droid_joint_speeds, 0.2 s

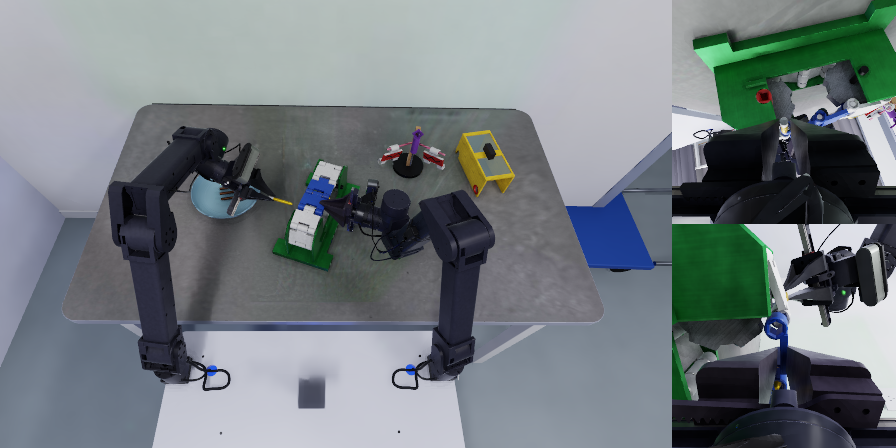R joints 19 119 44 70 -50 86, 375 -27 139, 34 94 0, 5 -1 100, 6. L joints -8 121 102 -70 54 110, 389 108 148, -12 -80 -59, 91 -33 25, 7. Camera -166 -34 928, 52 -2 -85, -1 -100 2

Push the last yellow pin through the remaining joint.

[0.03, -0.02, -0.03, 0.01, 0.03, 0.00, 1.00, -0.04, -0.01, -0.12, 0.16, 0.00, -0.07, 1.00]
